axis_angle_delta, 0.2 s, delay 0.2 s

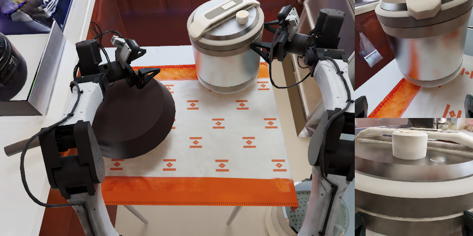R 617 -175 241, 53 83 -19, 85 -53 4, 89. L 558 165 211, 52 -81 -25, -84 -54 -2, 88. Camera -1 19 852, 49 7 -87, 2 -100 -7

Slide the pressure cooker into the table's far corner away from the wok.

right position: -0.5 2.7 -1.0; rotation: -0.04 -0.04 1.00 6.3; gripper: 8.8
left position: -1.3 6.9 1.1; rotation: 0.84 -0.06 0.54 14.8; gripper: 8.8
